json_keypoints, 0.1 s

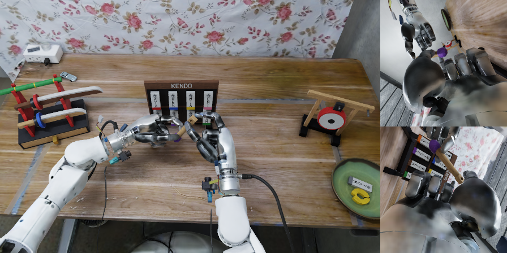R 486 -39 256, 61 70 38, -79 57 22, 34, tips 29 -137 246, 30 -180 245, 29 -143 144, 51 -138 138, 63 -148 117. L 488 -2 188, -44 -90 6, 84 -43 -32, 10, tips -39 159 225, -39 181 226, -14 157 133, 6 160 130, 24 168 117. Camera 32 -28 877, 57 0 -82, -1 -100 0
{"right": {"points": [413.0, -122.9, 209.9, 507.1, -54.4, 249.6, 464.7, -24.0, 261.6], "thumb": [29.2, -136.6, 246.4], "index": [29.7, -180.0, 245.0], "middle": [28.6, -142.8, 144.4], "ring": [50.8, -138.5, 137.7], "little": [63.4, -148.1, 117.0]}, "left": {"points": [540.3, 106.1, 180.3, 500.8, -8.2, 182.6, 475.2, 4.9, 192.5], "thumb": [-38.8, 159.0, 225.1], "index": [-39.4, 181.2, 226.4], "middle": [-14.1, 157.5, 133.1], "ring": [5.5, 159.9, 130.3], "little": [23.5, 168.2, 116.8]}}

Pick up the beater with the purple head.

{"right": {"points": [413.1, -122.0, 210.3, 494.0, -44.1, 253.6, 478.2, -32.7, 258.1], "thumb": [33.7, -148.4, 240.5], "index": [32.7, -166.3, 239.2], "little": [63.3, -148.3, 117.0]}, "left": {"points": [540.4, 106.1, 180.0, 496.5, -5.9, 184.1, 479.6, 2.7, 190.5]}}
